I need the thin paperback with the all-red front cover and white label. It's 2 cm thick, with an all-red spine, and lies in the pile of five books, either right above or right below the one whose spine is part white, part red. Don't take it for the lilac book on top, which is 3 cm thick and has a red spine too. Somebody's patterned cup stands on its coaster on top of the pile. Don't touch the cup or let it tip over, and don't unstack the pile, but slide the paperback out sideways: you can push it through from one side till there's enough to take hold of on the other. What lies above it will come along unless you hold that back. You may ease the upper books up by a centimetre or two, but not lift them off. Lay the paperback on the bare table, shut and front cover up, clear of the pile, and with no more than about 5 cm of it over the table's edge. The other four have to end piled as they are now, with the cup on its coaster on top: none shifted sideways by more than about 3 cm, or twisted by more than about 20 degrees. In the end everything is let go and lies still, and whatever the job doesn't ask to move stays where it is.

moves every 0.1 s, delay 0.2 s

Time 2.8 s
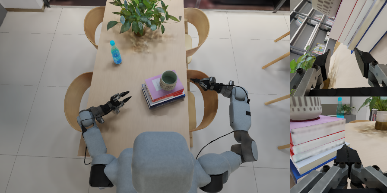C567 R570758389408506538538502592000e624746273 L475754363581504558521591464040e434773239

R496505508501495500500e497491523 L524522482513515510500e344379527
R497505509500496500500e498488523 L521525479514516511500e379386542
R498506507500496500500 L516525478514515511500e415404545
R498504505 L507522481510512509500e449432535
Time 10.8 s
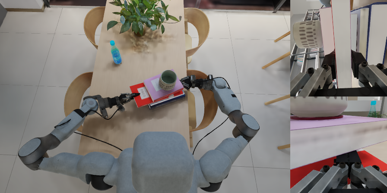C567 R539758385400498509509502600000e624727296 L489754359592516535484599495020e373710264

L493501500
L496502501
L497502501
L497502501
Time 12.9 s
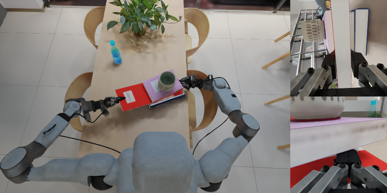C567 R539758385400498509509502600000e624727296 L464751350591525535476597493020e369693251

L485508494501501497490
L484520495
L491522498
L498517500
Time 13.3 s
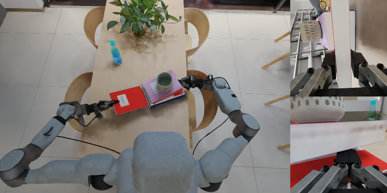C567 R539758385400498509509502600000e624727296 L455759347590527535474596492020e369691250

L500508501
L501505501
L501504501
L502505500
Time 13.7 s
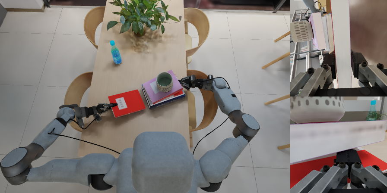C567 R539758385400498509509502600000e624727296 L453766347590527535474596492020e369694251

L502502501
L503500501
L503499502
L504499502
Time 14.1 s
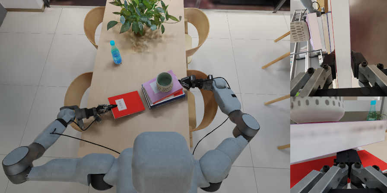C567 R539758385400498509509502600000e624727296 L452770346590528535474596491020e370695252

L504500502
L504501501
L503500501
L503499500
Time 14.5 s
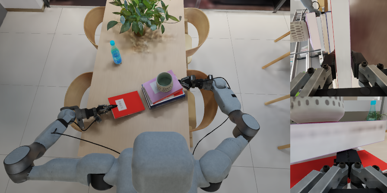C567 R539758385400498509509502600000e624727296 L452771347590526535475597492020e370696253

L503499500
L503498500
L503498500
L503498500
L503499500
L503499500
L502498500
L501498500
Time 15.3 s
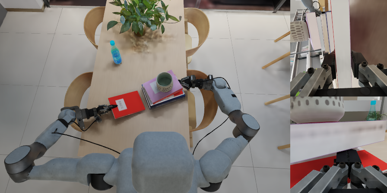C567 R539758385400498509509502600000e624727296 L452771347590526535476597492020e370697253

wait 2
R501502500500500498500 L500500500500500500509
R502503500499500495500 L500501500500500501500
R503505500499500490500 L497509499498500506514
R504505501499500488500 L494516499496500511514
R507503502499500490500 L492515499497500512512
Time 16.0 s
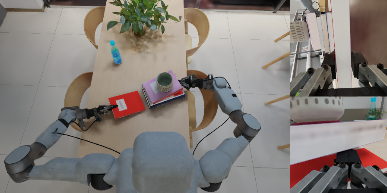C567 R539760385401505510510502600000e625725296 L453773346589529534473596490024e370696253

R509503502499500492500 L492511501498500511505
R514503504500500495500 L487505498499499506500
R518503506 L482499496
R521504509 L474501494
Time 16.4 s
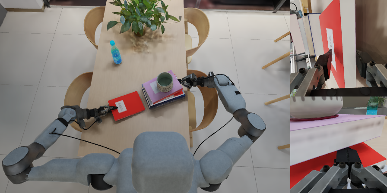C567 R542760386402515509509502600000e627721296 L450778345585542533460591486036e369694251

R520503509 L471503492
R524499511500506500500 L470496492500498500508
R528499512500510499500 L471489493501496498508
R532501507499512498514 L474482493502494496523
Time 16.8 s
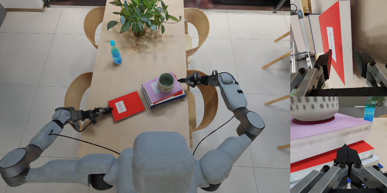C567 R549760390402515512512501599000e628720295 L441776342585540534462591487038e369689249

R529500504499512499508 L477477492502492494519
R518501500499507500506 L485485494501495496512
R517497497499505499522 L490491494500497498512
R521491497499506499523 L491488496501496497509
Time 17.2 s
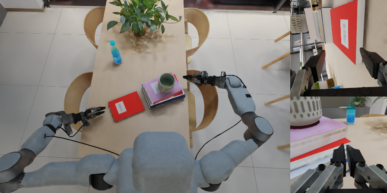C567 R561758393405515527527501596007e634717288 L433767340585533542470595487060e370682245

R525489497499507499540 L491493497501497499506
R517493497499505499531 L496501497
R511497496499503499521 L498503498e501495505
R510498497499502499507 L498503499e501495505
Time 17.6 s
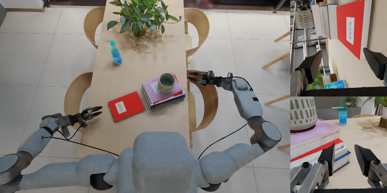C567 R568753393408516535535501593050e638714282 L431763339584529545473596488069e371678243

R509500497 L498503500
R508500498500502500514 L498502500
R508499498500502500514 L498502499
R508501497499502499510 L499502500
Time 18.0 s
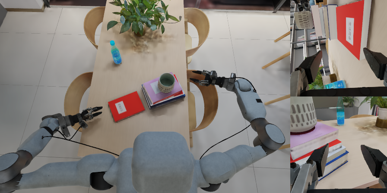C567 R571750393408515537538501593060e640713279 L431764339584530545473595488069e371677244

R507501498
R506502498
R504503499
R504504500
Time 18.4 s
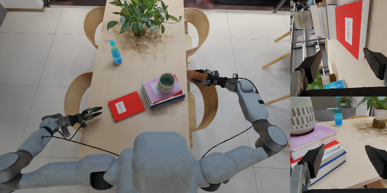C567 R573749392409515539539502592069e640712278 L431764339584530545473595487069e371677244

R504504500
R503504499
R503504499
R503504499
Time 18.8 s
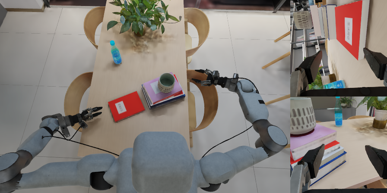C567 R574749392409516539539502592069e641712278 L430764339584530545472595487069e371677244

R502504499
R501504499
R501503500
hold
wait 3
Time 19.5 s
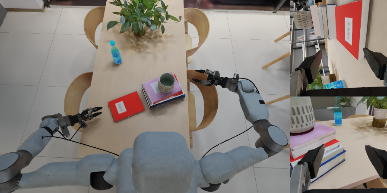C567 R575750392409516539540502592069e641712277 L430764339584530545472595487069e371677244

hold
hold
hold
hold
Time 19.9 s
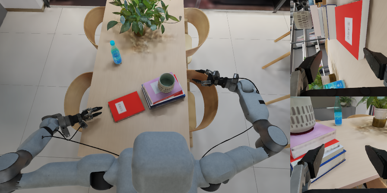C567 R574750392409516539540502592069e641712277 L430764339584530545472595487069e371677244

hold
hold
hold
hold
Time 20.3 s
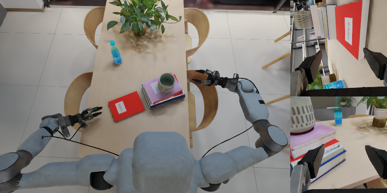C567 R574750392409516539540502592069e641712278 L430764339584530545472595487069e371677244

hold
hold
hold
hold
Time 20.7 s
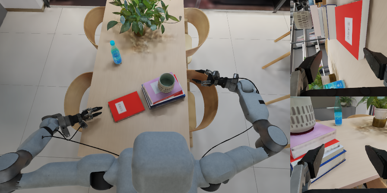C567 R574750392409516539540502592069e641712278 L430764339584530545472595487069e371677244

done
